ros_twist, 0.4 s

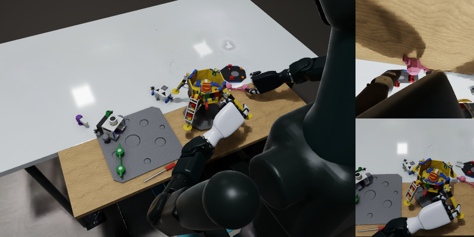R 499 -277 40, 62 18 -76, -27 96 0, 42, tips -28 49 215, -21 106 209, -28 67 143, -46 80 131, -69 89 130. L 355 -118 138, 45 -87 -21, -33 -38 86, 22, tips 8 72 218, 2 115 213, 16 73 153, 34 84 140, 58 94 142. Camera -140 383 901, 56 -28 -78, -45 -89 0

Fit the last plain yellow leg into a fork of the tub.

right_twist: {linear: {x: 0.000, y: 0.000, z: 0.000}, angular: {x: 0.00, y: 0.00, z: 0.00}}
right_gripper: {position: 0.048}
right_thumb: {thumb_x: 0.000, thumb_y: 0.000, thumb_z: 0.000}
right_index: {index_x: 0.000, index_y: 0.000, index_z: 0.000}
right_middle: {middle_x: 0.000, middle_y: 0.000, middle_z: 0.000}
right_ring: {ring_x: 0.000, ring_y: 0.000, ring_z: 0.000}
right_little: {little_x: 0.000, little_y: 0.000, little_z: 0.000}
left_twist: {linear: {x: 0.007, y: 0.002, z: -0.007}, angular: {x: 0.07, y: -0.11, z: 0.00}}
left_gripper: {position: 0.029}
left_thumb: {thumb_x: 0.000, thumb_y: 0.000, thumb_z: 0.000}
left_index: {index_x: 0.000, index_y: 0.000, index_z: 0.000}
left_middle: {middle_x: 0.000, middle_y: 0.000, middle_z: 0.000}
left_ring: {ring_x: 0.000, ring_y: 0.000, ring_z: 0.000}
left_little: {little_x: 0.000, little_y: 0.000, little_z: 0.000}
